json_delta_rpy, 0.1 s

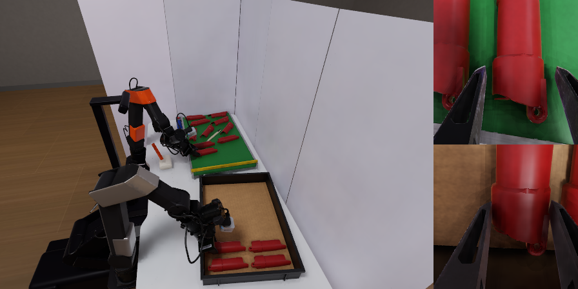R 306 -371 36, 40 -5 -92, -12 -99 0, 40. L 320 126 66, 76 11 -64, 16 -99 2, 51. Camera 220 -787 781, 17 79 -59, 98 -22 0

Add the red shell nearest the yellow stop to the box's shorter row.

{"right": {"position": {"x": 0.1, "y": -0.1, "z": -0.9}, "grip": 0.00}, "left": {"position": {"x": 0.1, "y": -0.2, "z": -1.0}, "grip": 0.49}}
